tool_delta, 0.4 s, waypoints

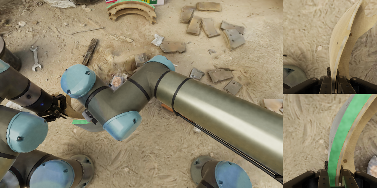R -97 567 183, 13 99 11, -70 1 71, 18. L -331 566 153, 14 99 -10, 52 1 85, 7. Camera 745, 0 91 41, 100 0 0

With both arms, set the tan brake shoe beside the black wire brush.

R497501488499500500482 L498502489499500500493
